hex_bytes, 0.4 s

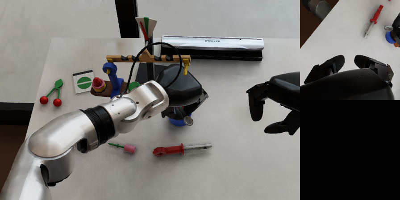R 192 589 287, -34 91 -24, -58 0 82, 18, tips -13 65 124, -12 91 122, -48 37 56. L 45 655 346, 9 98 -16, 88 -1 47, 7, tips 19 78 119, 23 92 124, 51 42 48. Camera 708, -3 87 50, 100 4 0

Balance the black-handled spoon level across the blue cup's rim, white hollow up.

800800800800800800BEC7FE7F480380080080080080080080F7FF8707FD7EB80AFFF800800800800800800800800800
